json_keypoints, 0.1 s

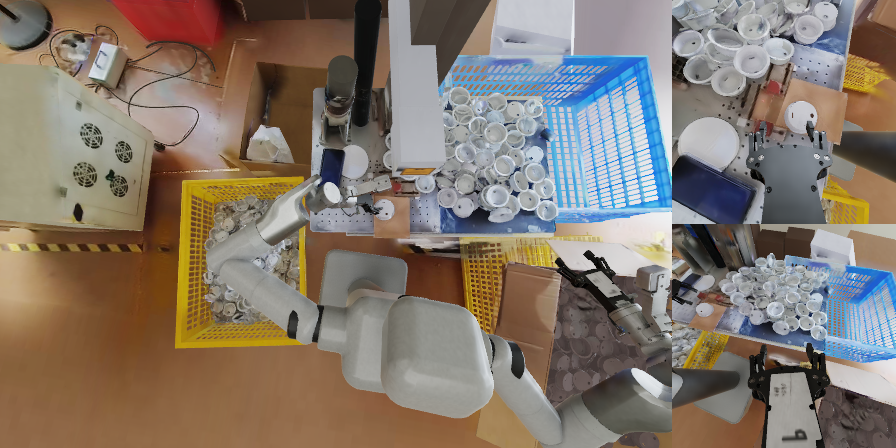R 263 -425 255, 76 31 -57, 40 -91 4, 70. L 380 86 65, 29 -63 -72, -90 -44 3, 69. Camera 155 177 947, 13 3 -99, 18 -98 0
{"right": {"points": [172.4, -462.0, 323.8, 245.2, -383.7, 253.2, 281.4, -465.8, 256.6]}, "left": {"points": [345.7, 161.2, 151.8, 340.4, 66.0, 66.3, 420.4, 105.8, 63.8]}}

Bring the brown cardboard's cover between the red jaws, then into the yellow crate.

{"left": {"points": [331.6, 146.4, 150.4, 321.4, 55.4, 60.8, 403.7, 91.2, 60.0]}}
